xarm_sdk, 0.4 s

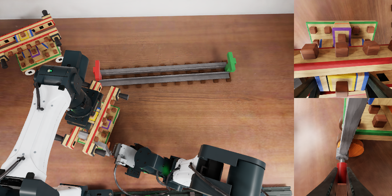R 143 132 43, 28 81 -52, 95 -32 2, 14. L 248 195 183, -4 -13 -99, 94 -33 0, 64. Camera 31 29 898, 35 0 -94, -3 -100 -1
right.set_servo_cartesian([142.7, 131.6, 43.4, 177.7, -58.8, 73.5])
right.set_gripper_position(125)
left.set_servo_cartesian([247.7, 194.6, 183.3, 180.0, 7.8, 70.7])
left.set_gripper_position(572)

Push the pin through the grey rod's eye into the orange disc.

right.set_servo_cartesian([150.0, 150.6, 61.3, 178.4, -62.8, 72.5])
right.set_gripper_position(0)
left.set_servo_cartesian([246.8, 195.9, 178.3, 181.4, 7.9, 70.9])
left.set_gripper_position(207)
